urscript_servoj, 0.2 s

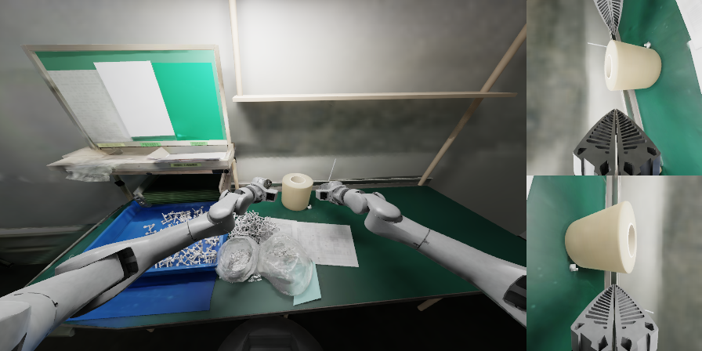R joints -36 -59 -33 -113 -33 -34 27, 703 -294 151, 87 5 -48, 48 2 88, 0. L joints 15 40 62 -113 43 37 -26, 698 -9 192, 85 -38 -37, -34 15 -93, 0. Base. Camera 53 25 652, 84 0 -54, -1 -100 -1
servoj([-0.6251, -1.0259, -0.5770, -1.9802, -0.5722, -0.5884, 0.4693]) # right
rq_move(255) # right
servoj([0.2570, 0.7014, 1.0813, -1.9679, 0.7517, 0.6408, -0.4561]) # left
rq_move(255) # left
set_base([0.000, 0.000, 0.0000])

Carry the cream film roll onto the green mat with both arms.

servoj([-0.5427, -0.9477, -0.6611, -1.8758, -0.6092, -0.5597, 0.4533]) # right
